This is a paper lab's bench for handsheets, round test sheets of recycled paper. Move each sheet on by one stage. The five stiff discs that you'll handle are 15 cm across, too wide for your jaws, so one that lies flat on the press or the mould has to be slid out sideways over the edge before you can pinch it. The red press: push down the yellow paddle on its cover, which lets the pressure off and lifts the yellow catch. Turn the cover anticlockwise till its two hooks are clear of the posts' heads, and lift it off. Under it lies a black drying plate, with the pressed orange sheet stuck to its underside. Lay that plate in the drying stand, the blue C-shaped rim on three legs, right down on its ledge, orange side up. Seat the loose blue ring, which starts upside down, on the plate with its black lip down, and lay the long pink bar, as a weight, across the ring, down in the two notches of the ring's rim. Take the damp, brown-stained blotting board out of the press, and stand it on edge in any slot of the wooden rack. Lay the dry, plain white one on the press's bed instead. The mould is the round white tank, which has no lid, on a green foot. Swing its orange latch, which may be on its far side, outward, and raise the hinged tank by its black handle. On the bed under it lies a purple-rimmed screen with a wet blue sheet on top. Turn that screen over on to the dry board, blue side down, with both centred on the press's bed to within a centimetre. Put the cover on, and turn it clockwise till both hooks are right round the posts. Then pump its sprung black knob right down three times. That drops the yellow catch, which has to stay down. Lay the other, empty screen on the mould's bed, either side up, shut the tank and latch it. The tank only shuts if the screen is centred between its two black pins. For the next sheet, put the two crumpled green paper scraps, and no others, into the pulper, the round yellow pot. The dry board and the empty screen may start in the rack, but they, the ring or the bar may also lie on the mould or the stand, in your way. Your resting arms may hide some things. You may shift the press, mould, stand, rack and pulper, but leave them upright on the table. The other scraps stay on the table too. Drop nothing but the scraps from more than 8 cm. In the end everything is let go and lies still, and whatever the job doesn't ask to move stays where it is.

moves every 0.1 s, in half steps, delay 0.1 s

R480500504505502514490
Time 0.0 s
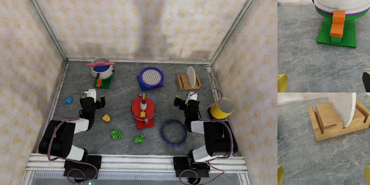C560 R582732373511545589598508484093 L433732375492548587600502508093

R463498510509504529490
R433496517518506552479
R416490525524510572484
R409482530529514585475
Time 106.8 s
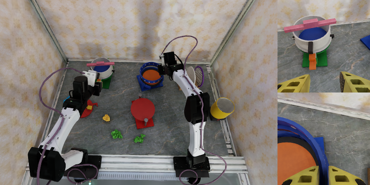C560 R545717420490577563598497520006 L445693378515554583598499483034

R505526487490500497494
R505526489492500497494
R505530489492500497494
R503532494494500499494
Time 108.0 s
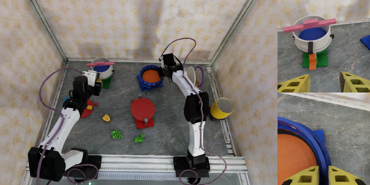C560 R545722418491580559598497520006 L445693378515554583598499483034

R502510502
R500504504
hold
hold
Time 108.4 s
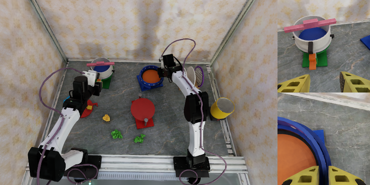C560 R545723418491580560598497519006 L445693378515554583598499483034

hold
hold
R502502500500500498526 L500504522502496500509
R502502500500500498527 L501510544504492500509
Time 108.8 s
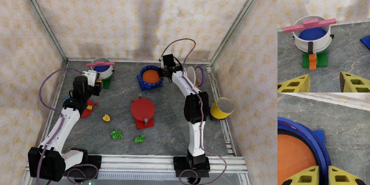C560 R545723418490579560598497519009 L445693378515554583599499483036

R501492494500500498520 L497516583508484499521
R503482486 L491508609516476498517
R505462475 L489494630524472498521
R507438467 L488486636528470497513
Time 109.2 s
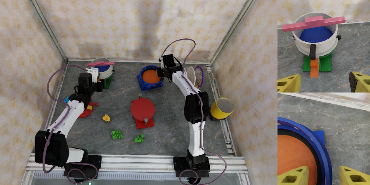C560 R545723418490579560598497519032 L444701389509555583600499490062

R516410458500502500500 L488480632530470497509
R525380449504504500500 L487482628530472497500
R549374427515508505500 L488482598524480498500
R569384406523510506500 L488484574518486498500
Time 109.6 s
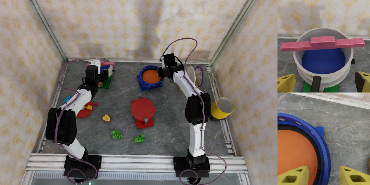C560 R546717414491580559598497519032 L442705409498548588600499503073

R588406394527514507500 L490478541512492499500
R595406412537518508500 L493476525510494499500
R591404424543516510500 L495480513506496499500
R585404427545516509500 L497486508
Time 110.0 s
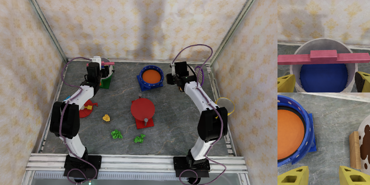C560 R559710396494576565599497513032 L442704415495544590600498506073

R583400427547514507500 L497488508
R581402425547512505500 L497490508
R566412437541508504500 L497494506
R553422448534506502500
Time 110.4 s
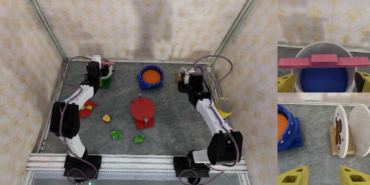C560 R574702382499564577600499502032 L442702416495542591600498507073

R527440473526500501500 L500504500
R511456487518496500500
R500466496512494499500
R498468496510496499500
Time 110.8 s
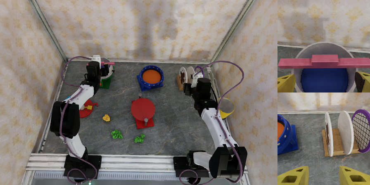C560 R579697377501557582600500499032 L442702417494542590600498508073

R500468496510496499500
R500468496510496497500
R502470496510498497500
R502476498508498499500
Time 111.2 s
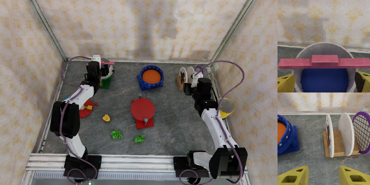C560 R578695377500555583600500500032 L442702417494542590600498508073

R502488500
hold
hold
hold
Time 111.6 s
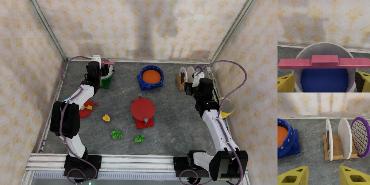C560 R579693377499552585600500501032 L442702417494542590600498508073

hold
L499504510
L498508522
L498516538
L495526547
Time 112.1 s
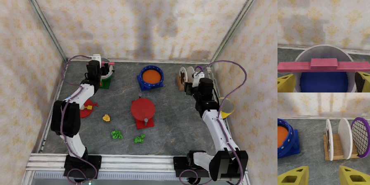C560 R579693377499552585600500501032 L442702419494541591600498508073

L493530545
L492530541
L495524525
L499518514
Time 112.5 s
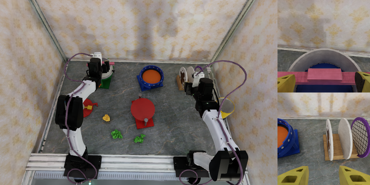C560 R579693377499552585600500501032 L441707426492543590600499509073

L501508506
L503502506
L503500506
L503500506
L503500506
L503500506
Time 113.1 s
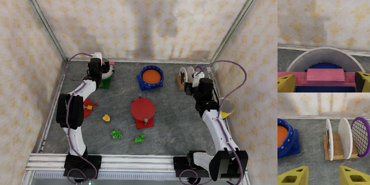C560 R579693377499552585600500501032 L441708427492544590600499509073

L500500504
hold
hold
L504502500
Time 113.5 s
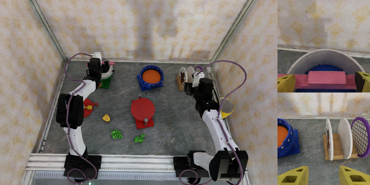C560 R579693377499552585600500501032 L440708427493542590600498509073

L504504500
L502504498
L502504498
L500504498
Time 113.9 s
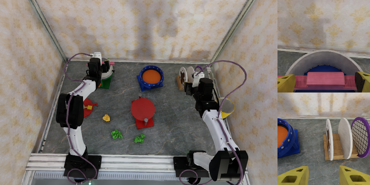C560 R579693377499552585600500501032 L441708427494542591600498508073

L500506498
L500504498
L500504498
L500504498
L500504498
L500504498
L500504498
L500504498
L500504498
L500504498
L500504498
L500504498500498500494
L500506498500498500494
L500506500500500500491
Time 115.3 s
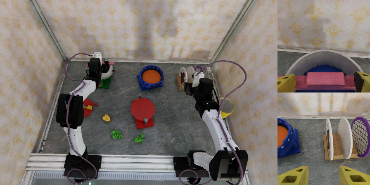C560 R579693377499553585600500501032 L441708427494542591600498508070

L500506500500500500494
L500504500500500500466
L500504500500498500469
L500502500500498500483
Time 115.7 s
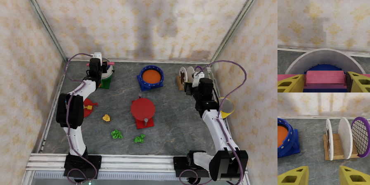C560 R579693377499553585600500501032 L441708427494542590600498508050

L500502500500500500483
L498502500500500500483
L500494500
L502486500
L500468500
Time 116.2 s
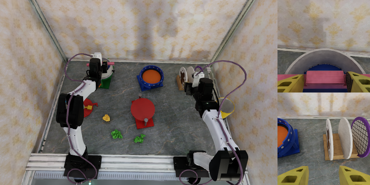C560 R579693377499553585600500501032 L441708427494542590600498508050

L500452500
L500442500
L500432500
L500432500
L500434500508500499490
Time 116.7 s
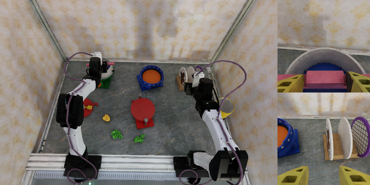C560 R579693377499553585600500501032 L441708427494545589600499508050

L502434500510500499490
L502434502510500499490
L500434502510500499490
L500434502510500499490
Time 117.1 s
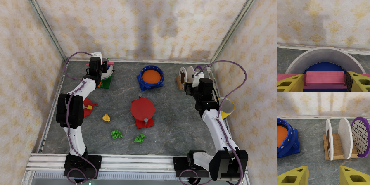C560 R579693377499553585600500501032 L441708427493546588600499508050

L500436502510500499490
L500436502512500499490
L500438502514500499490
L500440504516500498490
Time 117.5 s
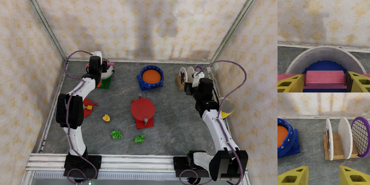C560 R579693377499553585600500501032 L441708426493549587600500508050

L501442508518500498490
L501450510516500498490
L501462512514500499490
L501472512512500499490
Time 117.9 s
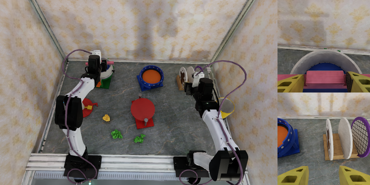C560 R579693377499553585600500501032 L441703426493547588600499508050

L501484508508500499490
L501492506
L500496504
hold
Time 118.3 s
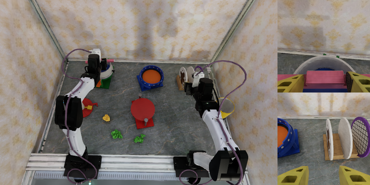C560 R579693377499553585600500501032 L441701427494543590600498508050

hold
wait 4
L500504500
L502484500
L504462502
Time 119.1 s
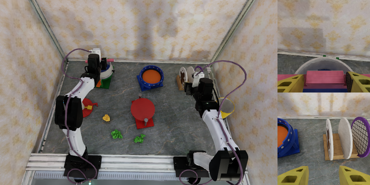C560 R579693377499553585600500501032 L441700427494542590600498508050

L550464493496512500490
L594480480490522501490
L633510466482532504490
L658530457478538504490
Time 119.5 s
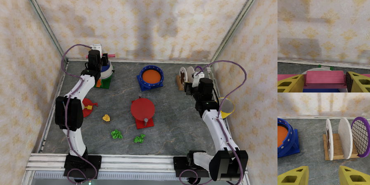C560 R579693377499553585600500501032 L447691429498539592600498504050

L658538457477540506490
L651540460479538506490
L643544465479536506490
L644556469477536506490
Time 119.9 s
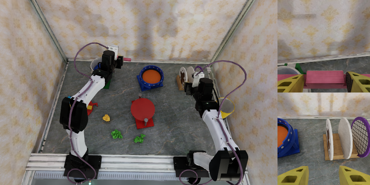C560 R579693377499553585600500501032 L473688423515541590599499484050

L648578471473538509490
L650602470469538513490
L651616466465540516490
L651618464464540518490
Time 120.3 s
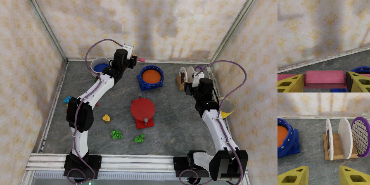C560 R579693377499553585600500501032 L496684420531541586594499467050

L649610464466540518490
L647604463470540517490
L617624466471532515490
L587648469472526517490
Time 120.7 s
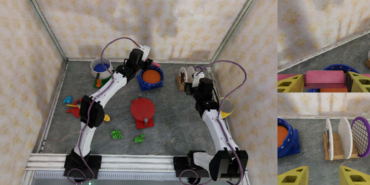C560 R579693377499553585600500501032 L520686417545545577586499450050

L544662477472516517490
L519660488474510517490
L507634491477506514490
L501616494481504512490
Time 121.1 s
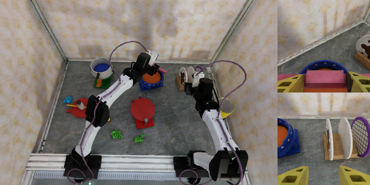C560 R579693377499553585600500501032 L529695413550550571582499443050

L504602496483504510490
L504600496483504510490
L504598496483504510490
L504598496483504510490
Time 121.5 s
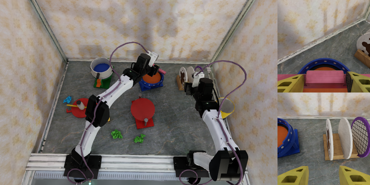C560 R579693377499553585600500501032 L529696413550551570582499443050

L501594494483504510490
L499574494485504508490
L500540496490502505490
hold
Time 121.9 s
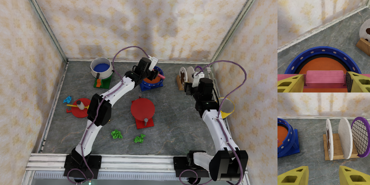C560 R579693377499553585600500501032 L530709412549558566581499441050

L496484498
L496480498
L496482500
L496482500
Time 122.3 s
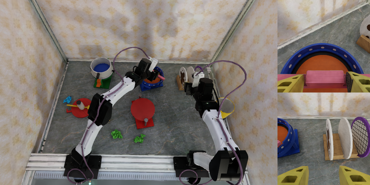C560 R579693377499553585600500501032 L530711412548559565581498441050

L498480500
L500478500
L502476500
L502476502
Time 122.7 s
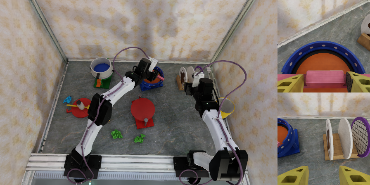C560 R579693377499553585600500501032 L529711412548560564581498441050

L502480500
L500484500
L500490500
L500490498
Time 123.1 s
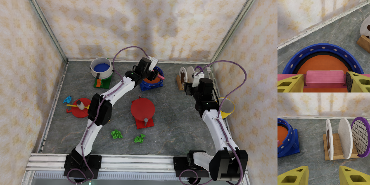C560 R579693377499553585600500501032 L529710412548559565581498441050

L500490498
L500490498
L500490500
L496502502
L494512505
L492524505504500500490
L491534507
L490548503500502502490
L490550501496502504490
L494542501
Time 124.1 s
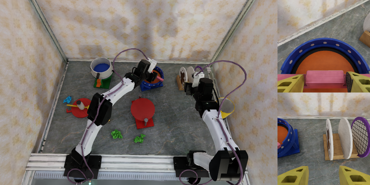C560 R579693377499553585600500501032 L528715412547560564581499441050

L498540500
L500538500
L500534500
L500532502
